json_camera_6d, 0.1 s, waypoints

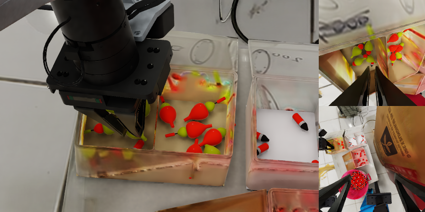R 229 67 458, 10 18 98, 95 27 -15, 98. L -29 16 798, 19 63 75, 94 11 -33, 13. Camera 703, 6 -58 -81
{"right": {"position": [0.229, 0.067, 0.458], "rotation": [0.295, -0.945, 0.142, 0.950, 0.274, -0.146], "gripper": 0.098}, "left": {"position": [-0.029, 0.016, 0.798], "rotation": [0.286, -0.769, 0.572, 0.939, 0.107, -0.326], "gripper": 0.013}}

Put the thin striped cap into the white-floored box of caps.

{"right": {"position": [0.229, 0.067, 0.458], "rotation": [0.295, -0.945, 0.142, 0.950, 0.275, -0.146], "gripper": 0.098}, "left": {"position": [-0.029, 0.019, 0.792], "rotation": [0.289, -0.755, 0.589, 0.937, 0.096, -0.337], "gripper": 0.013}}
